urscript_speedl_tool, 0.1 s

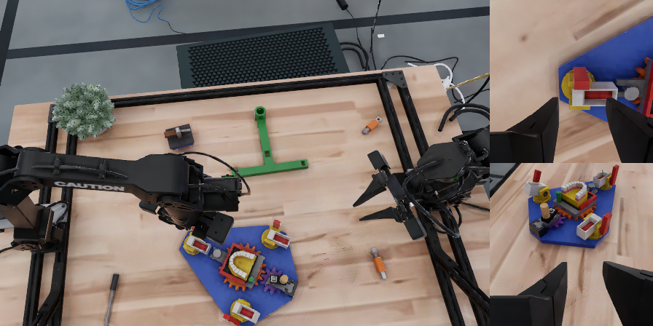R 223 721 220, -79 55 -27, -33 0 95, 27. L -124 762 205, -1 100 0, 91 1 -41, 32. Camera 884, -1 91 41, 100 2 0

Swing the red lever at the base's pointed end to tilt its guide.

speedl(in_tool([0.000, 0.000, 0.000, 0.00, 0.00, 0.00]), a=5) # right
rq_move(170) # right
speedl(in_tool([0.014, -0.007, 0.006, 0.03, 0.05, 0.05]), a=5) # left
rq_move(150) # left
